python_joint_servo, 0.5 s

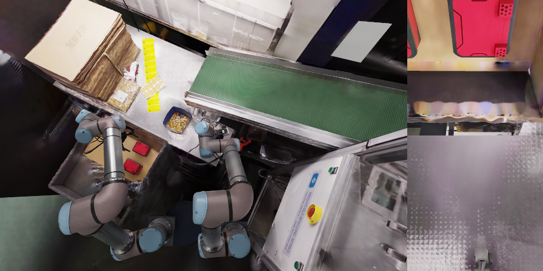R joints 97 -58 102 -126 -117 108, 570 -137 762, -6 -47 -88, 99 -14 1, 12. L joints 110 -60 78 -70 -122 146, 496 398 928, -30 -68 -67, 91 -41 0, 87. Camera 274 -37 2114, 24 2 -97, 6 -100 -1
right.servo_j([1.698, -1.015, 1.773, -2.197, -2.034, 1.888])
right.gripper.move(0.012)
left.servo_j([1.920, -1.053, 1.366, -1.230, -2.135, 2.552])
left.gripper.move(0.087)

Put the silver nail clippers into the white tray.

right.servo_j([1.761, -1.164, 1.771, -2.036, -2.074, 1.892])
right.gripper.move(0.000)
left.gripper.move(0.088)
